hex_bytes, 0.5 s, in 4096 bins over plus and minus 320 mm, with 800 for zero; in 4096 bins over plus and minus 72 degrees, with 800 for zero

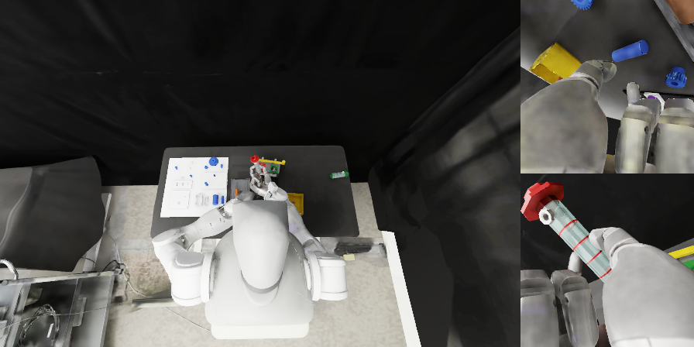R -21 1074 474, -11 -36 93, 98 -20 4, 21, tips -39 -81 196, -38 -109 196, -19 -77 100, 0 -79 94, 19 -84 81. L -23 1216 315, 43 90 0, 1 0 100, 26, tips -42 81 195, -40 113 196, -17 76 101, 2 78 95, 22 81 85. Camera 1268, -1 93 37, 100 1 0

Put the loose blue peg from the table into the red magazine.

800800800800800800FFF80080080080080080080080080080080080080080080083F80687B7FD8047FCC94800800800800800800800800800800800800800800800
